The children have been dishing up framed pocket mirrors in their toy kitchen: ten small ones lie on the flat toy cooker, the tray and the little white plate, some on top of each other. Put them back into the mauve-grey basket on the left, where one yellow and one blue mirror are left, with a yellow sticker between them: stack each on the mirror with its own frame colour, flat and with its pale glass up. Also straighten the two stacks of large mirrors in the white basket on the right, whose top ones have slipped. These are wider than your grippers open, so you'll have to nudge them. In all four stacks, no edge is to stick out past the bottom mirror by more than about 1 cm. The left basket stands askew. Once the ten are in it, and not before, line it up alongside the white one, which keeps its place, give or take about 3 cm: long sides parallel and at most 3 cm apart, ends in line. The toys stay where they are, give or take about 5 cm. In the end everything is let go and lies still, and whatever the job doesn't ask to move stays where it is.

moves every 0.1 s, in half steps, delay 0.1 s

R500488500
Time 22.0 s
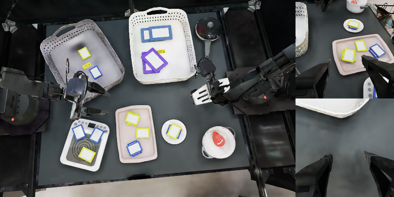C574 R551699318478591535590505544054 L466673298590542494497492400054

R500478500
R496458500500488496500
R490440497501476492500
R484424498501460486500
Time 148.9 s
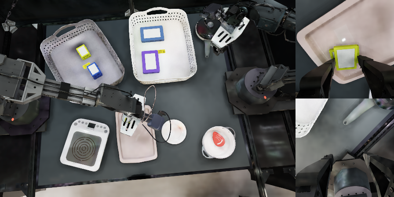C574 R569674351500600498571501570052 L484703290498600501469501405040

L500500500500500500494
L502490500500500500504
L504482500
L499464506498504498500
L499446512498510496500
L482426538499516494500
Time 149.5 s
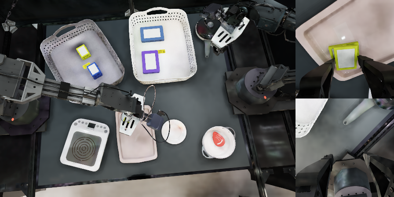C574 R569674351500600498571501570052 L483702290496600501468500405040

L462420559498518496500
L440420585500520496500
L428422600500522496500
L419434609500524496500
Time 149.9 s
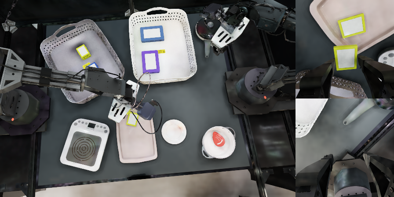C574 R569674351500600498571501570052 L475690301497600501456499410040

L415446614500522498500
L410468616500522498500
L410484618500522498500
L408500618500524498500
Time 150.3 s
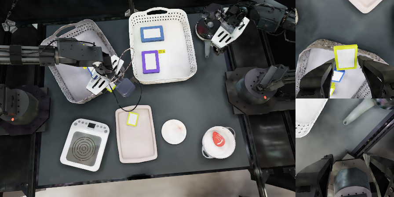C574 R569674351500600498571501570052 L460682322498600501442499418040

L408508618500524498500
L410512616500522498500
L410514616500522500500
L413518612500522500500
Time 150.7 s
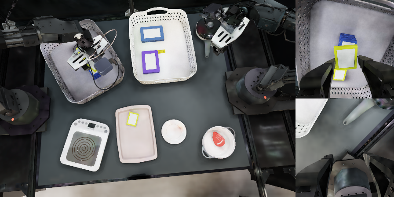C574 R569674351500600498571501570052 L444683343499600500430499429040

L417520607500522500500
L433524588500520498500
L445528569498520500500
L466530543498516502500
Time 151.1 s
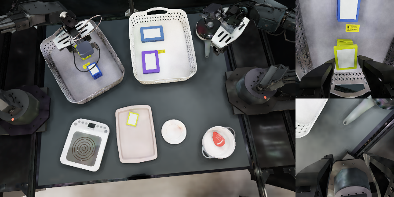C574 R569674351500600498571501570052 L430686362500600501420500439040

L482528522496512502500
L493518507498506500500
L498512500
L500510498
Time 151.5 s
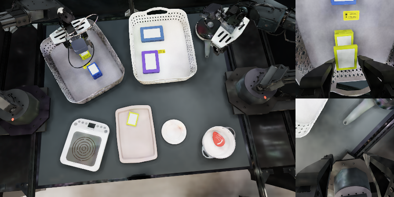C574 R569674351500600498571501570052 L426689366500600501417500445040

L502506496
L502506496
L500506496
L500506496
L500504498
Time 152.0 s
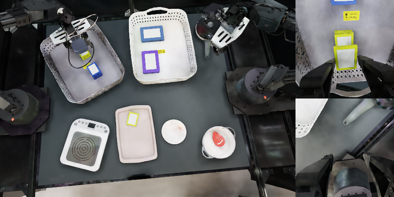C574 R569674351500600498571501570052 L426690366500600500417500445040

hold
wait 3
L502514498
L505528494
L505540494500500502500
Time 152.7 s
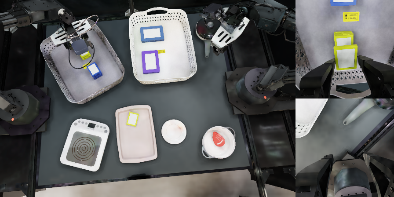C574 R569674351500600498571501570052 L426691366500600500417500445040

L505548494
L504536496502500504500
L502522496
L502508498
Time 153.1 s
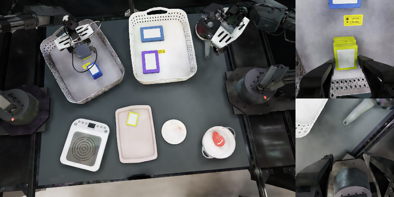C574 R569674351500600498571501570052 L426698365498600500417498445040

L502504498
hold
hold
hold
hold
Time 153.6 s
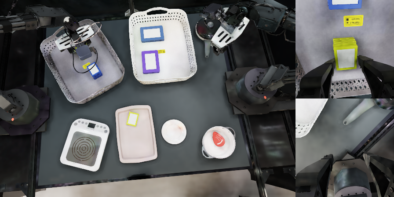C574 R569674351500600498571501570052 L426699365498600500417498445040

hold
hold
hold
hold
L500498500500498500514
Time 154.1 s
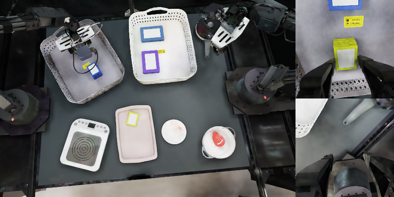C574 R569674351500600498571501570052 L427699365498600500417498445040

L500498500500498500513
L500498500500500500509
hold
hold
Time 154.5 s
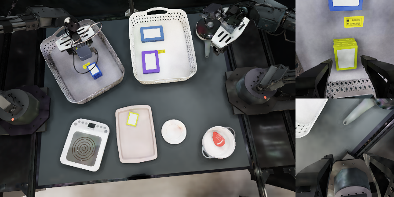C574 R569674351500600498571501570052 L427699365498600500417498444052

hold
L502492502
L504482504
L508466497500506498500
L517450490502510498500
L540442462502518496500
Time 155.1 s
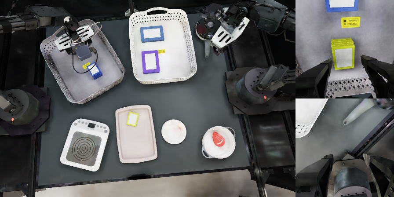C574 R569674351500600498571501570052 L426697364496600498416496445052

L560442438502524496500
L581446411502530496500
L592450396503530494500
L597454389503532494500
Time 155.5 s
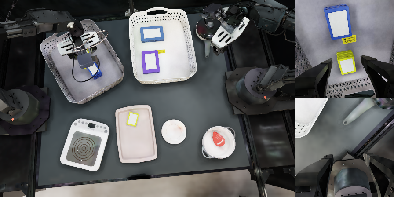C574 R569674351500600498571501570052 L436689351496600499409496459052

L597454387501532494500
L598460385500532496500
L598468385500530496500
L598486383498530496500
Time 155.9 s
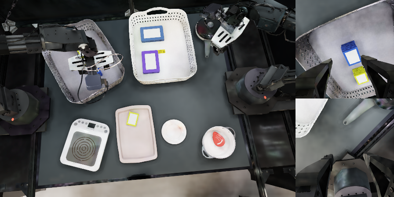C574 R569674351500600498571501570052 L452683331497600500403497478052

L598498383498530496500
L598520385498530498500
L596538385500530498500
L591552392500532496500
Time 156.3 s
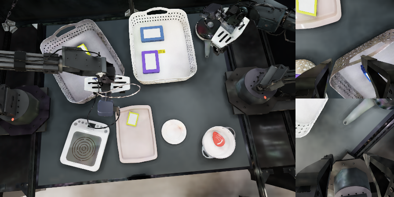C574 R569674351500600498571501570052 L468685310497600500400497497052

L584558400498530496500
L570552420498528496500
L559544435498526496500
L544528458499522494500
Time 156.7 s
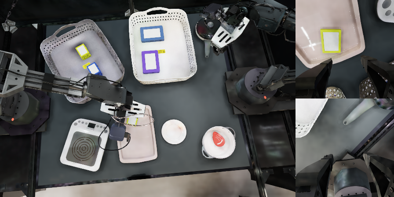C574 R569674351500600498571501570052 L480696294497600500401497515052

L533516473499516494500
L521504486498510496500
L517494494
L513490495
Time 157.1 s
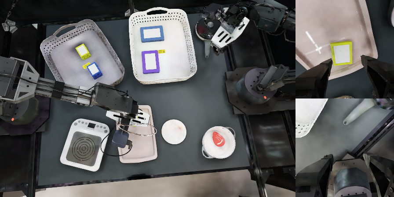C574 R569674351500600498571501570052 L483701290497600500403497523052

L510490497
L510490497
L510490497
L508492497
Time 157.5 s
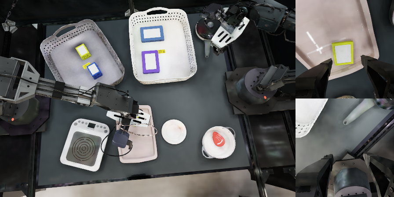C574 R569674351500600498571501570052 L484700290498600500403498524052

L504494498
L502496498
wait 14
L500508500
L496516500500498500500
L494528501
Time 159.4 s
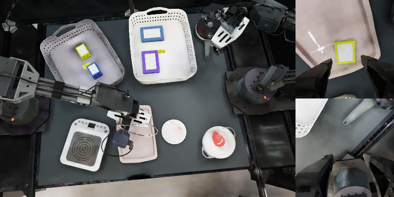C574 R569674351500600498571501570052 L485700290499600500403500524052

L490540501500496502500
L490538499
L488534501
L488528501501498506500
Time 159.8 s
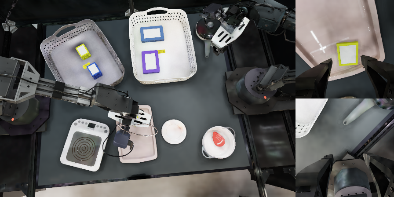C574 R569674351500600498571501570052 L486702289502600499403502523052

L486526501501498506500
L488524503501498506500
L486524503501498506500
L488522503501500506500
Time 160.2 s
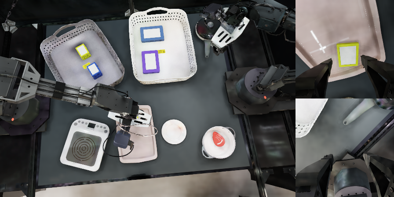C574 R569674351500600498571501570052 L486703289502600499403502523052

L490516501
L494510499
L498506500
hold
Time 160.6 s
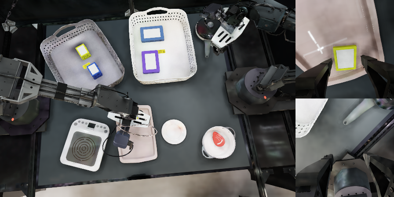C574 R569674351500600498571501570052 L484705290500600500403500523052

hold
hold
L500502500500500500482
L500500500500500500482
L498500500500500500489
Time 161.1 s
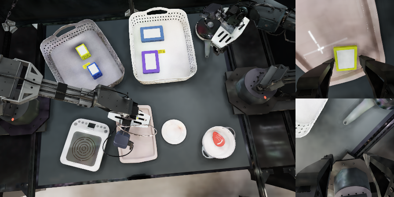C574 R569674351500600498571501570052 L484705290500600500403500523043

L498500500500500502494
L498500500500500500494
L498500500500500500494
L502490500500500500504
L504482500
L497464506500494500500
L497446514500488498500
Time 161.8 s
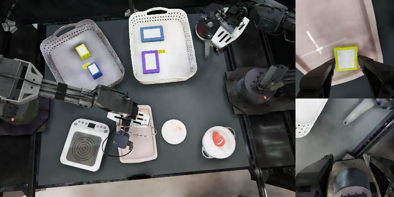C574 R569674351500600498571501570052 L483705290498600500403498522040

L482424538501482494500
L468410561501476492500
L447408593501470494500
L433412610501468494500
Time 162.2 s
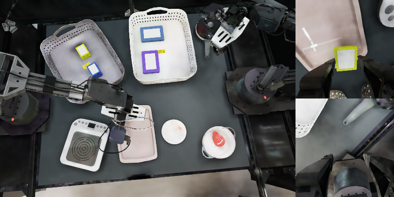C574 R569674351500600498571501570052 L478695295497600500401497512040

L420424619500468496500
L416436622500468496500
L411460626500468496500
L409476628500468496500
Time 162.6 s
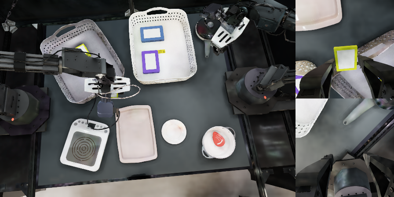C574 R569674351500600498571501570052 L464684315498600500400498493040

L409492628500468498500
L409498626500468498500
L409504626502468498500
L407506626502468496500
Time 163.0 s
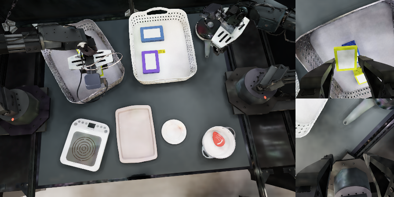C574 R569674351500600498571501570052 L448683336498600499404498473040

L410510622502470498500
L412512618502468498500
L428516596500472498500
L440524579500474500500
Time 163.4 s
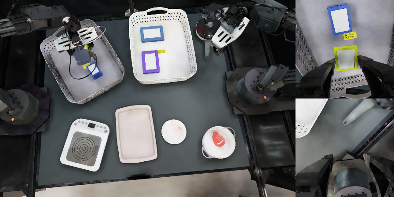C574 R569674351500600498571501570052 L433685357499600499411499455040

L463522553500480500500
L481518534500484498500
L492508521502492498500
L497504514
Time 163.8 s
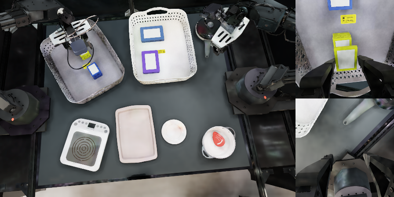C574 R569674351500600498571501570052 L427688364499600499416499446040

L497500510
L497500508
L497500508
L497500508
L497500506
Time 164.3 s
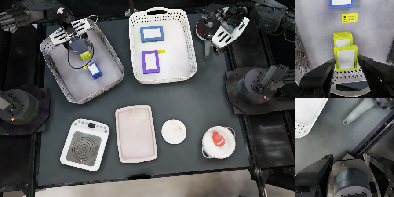C574 R569674351500600498571501570052 L426689365499600499416499445040

L499500506
L502498504
hold
L502498502
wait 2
L502512498
L505526494
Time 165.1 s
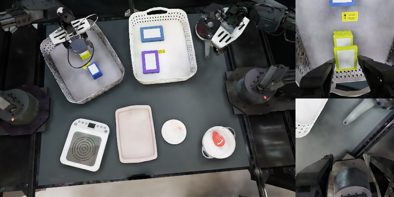C574 R569674351500600498571501570052 L426689366500600500417499445040

L505542492
L503554486496502502500
L501542488
L499528486
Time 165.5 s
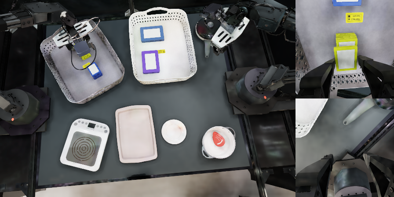C574 R569674351500600498571501570052 L427695366500600500417500444040

L499516488
L497512488
L499508488
L497506488
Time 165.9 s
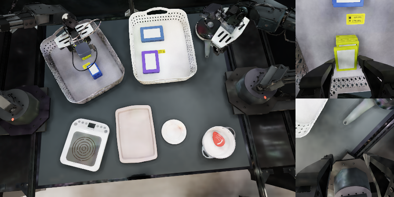C574 R569674351500600498571501570052 L427697366500600500417500444040

L497506488
L497506488
L499506490
L501502492
L501502494
